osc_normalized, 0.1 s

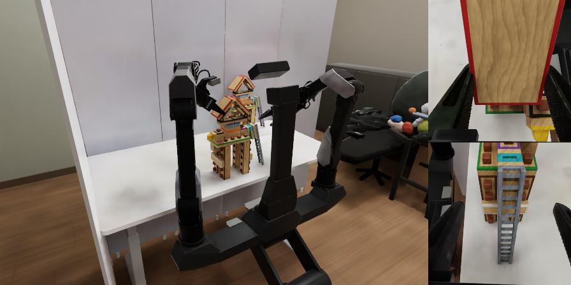R 209 -148 220, 8 95 -31, 100 -8 0, 82. L 243 78 293, -6 -80 -60, -100 7 0, 63. Camera -638 602 613, 79 -45 -41, -49 -87 0

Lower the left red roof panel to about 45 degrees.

[0.000, 0.000, 0.000, 0.000, 0.000, 0.000, -0.66, 0.000, 0.000, 0.000, 0.000, 0.000, 0.000, 0.42]
